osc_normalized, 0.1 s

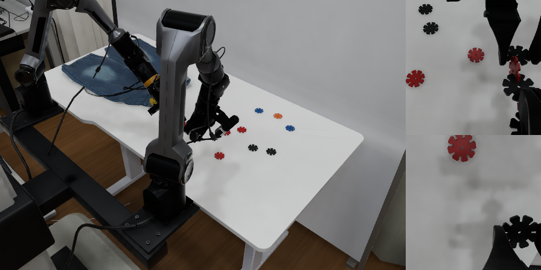R 240 -164 98, -5 24 -97, -100 -8 3, 31. L 240 -94 121, 7 -74 -67, -100 -9 0, 2. Camera -344 -717 794, 56 51 -66, 67 -74 0

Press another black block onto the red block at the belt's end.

[-0.004, -0.020, -0.006, 0.000, 0.000, 0.000, 1.00, 0.016, 0.009, -0.001, 0.011, -0.011, 0.008, 1.00]
